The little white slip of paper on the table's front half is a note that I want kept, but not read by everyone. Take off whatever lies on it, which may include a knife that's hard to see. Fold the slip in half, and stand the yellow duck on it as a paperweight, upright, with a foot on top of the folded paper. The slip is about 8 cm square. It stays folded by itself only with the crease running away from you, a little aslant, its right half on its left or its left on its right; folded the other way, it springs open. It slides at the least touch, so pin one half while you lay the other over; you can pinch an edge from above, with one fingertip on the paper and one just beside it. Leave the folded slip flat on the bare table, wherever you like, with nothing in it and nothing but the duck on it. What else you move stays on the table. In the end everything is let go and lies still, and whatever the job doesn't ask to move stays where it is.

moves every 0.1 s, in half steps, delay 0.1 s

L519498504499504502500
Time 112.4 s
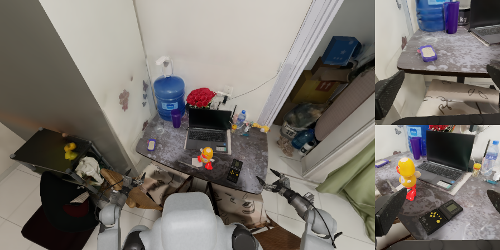C548 R605716350456530585589502545101e607732209 L418750371525528593596501473101e410762217

L541496508496508502500
L563492512495512504500e442472517
L575488514495514504500e429462522
L573496510495514504500
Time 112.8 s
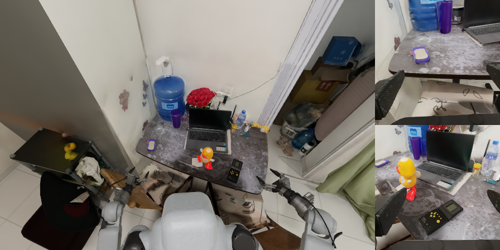C548 R605716350456530585589502545101e607732209 L425749373530531590595501468101e403760220

L573496510495514504500
L575492514495514504500e432470547
L579486514495516504500e421458556
L555496506496512505500
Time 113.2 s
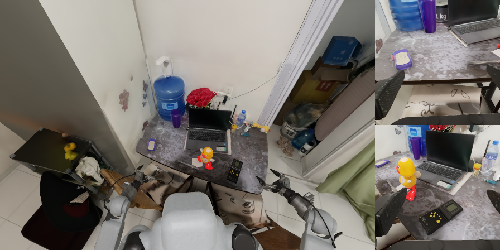C548 R605716350456530585589502545101e607732209 L439748376537535586592502460101e392755228

L554494508498510503500
L564494511495512504500e440460563
L579488512495516504500e424444581
L552496507496510505500
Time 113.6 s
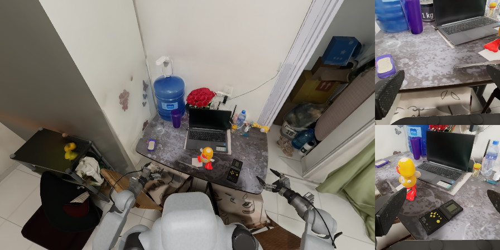C548 R605716350456530585589502545101e607732209 L451747378543539582588502453101e381749239

L551496508498510503500
L566494512495512504500e450446583
L574492515495514504500e446434602
L546496509498510506500
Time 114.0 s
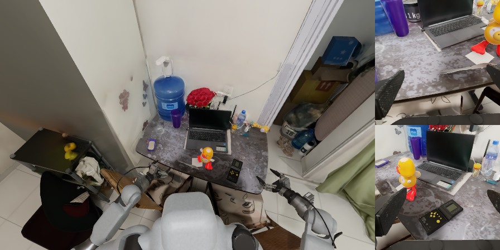C548 R605716350456530585589502545101e607732209 L463745380548543577584502446101e372742254

L547496510498510503500
L562496514495512504500e498498589
L575490516495514504500e492476607
L546492512496510505500
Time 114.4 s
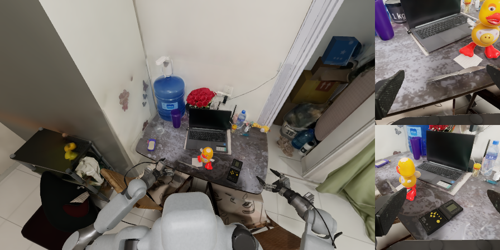C548 R605716350456530585589502545101e607732209 L473745381552545572580501441101e369738268

L546494512498508503500
L559494514496510502500e502466587
L575492514495514504500e506452602
L543494512498508506500
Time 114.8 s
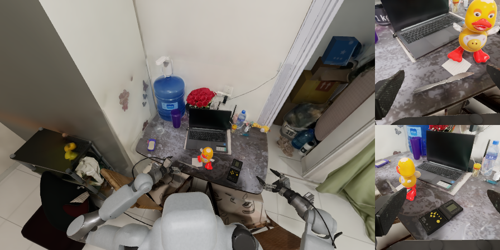C548 R605716350456530585589502545101e607732209 L486743384557549565575500434101e369733286

L546494512499510504500
L559496514495512504500
L571492518495512504500e525452594
L544494515498508503500
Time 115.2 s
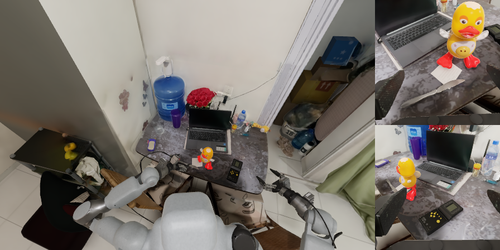C548 R605716350456530585589502545101e607732209 L496742385561552560570500429101e372728299

L545496514498504503500
L558496516498502503500
L575492514499506502500e545482576
L547496510e526472549
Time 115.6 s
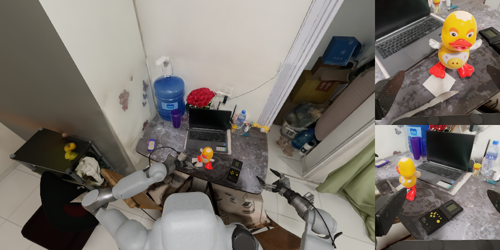C548 R605716350456530585589502545101e607732209 L509741388562554556567500426101e379724314

L536496512
L539496512
L541496508
L531498508e517460530
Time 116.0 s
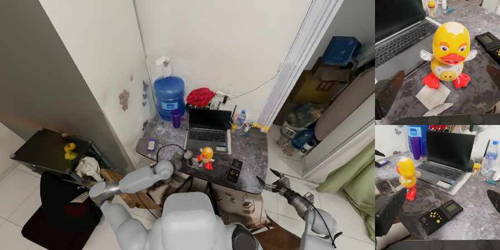C548 R605716350456530585589502545101e607732209 L518740390563555555566500425101e385721323

L524500508e511448526
L512500507
L512502504
L514500505e506462515
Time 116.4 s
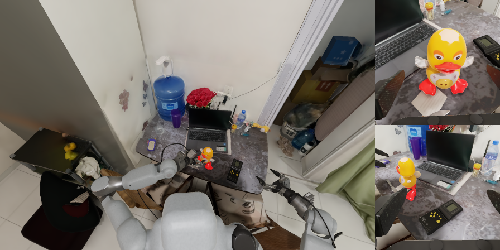C548 R605716350456530585589502545101e607732209 L522739391563555555566500425101e387715328

L514498505e506450515
L511498506
L514500505
L510500503e507466510
